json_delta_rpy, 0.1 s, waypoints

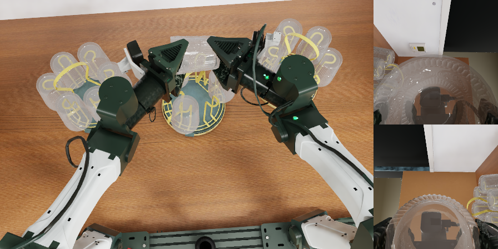R 377 -34 338, 64 77 0, 0 0 -100, 68. L 372 28 338, 72 -69 1, -1 0 100, 78. Camera 15 32 903, 34 0 -94, -6 -100 -2

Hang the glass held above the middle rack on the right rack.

{"right": {"position": {"x": 0.0, "y": 0.0, "z": 0.2}, "rotation": {"roll": -0.7, "pitch": -0.2, "yaw": 0.2}, "grip": 0.29}, "left": {"position": {"x": 0.2, "y": 0.1, "z": -1.8}, "rotation": {"roll": -0.1, "pitch": 0.2, "yaw": 0.0}, "grip": 0.39}}
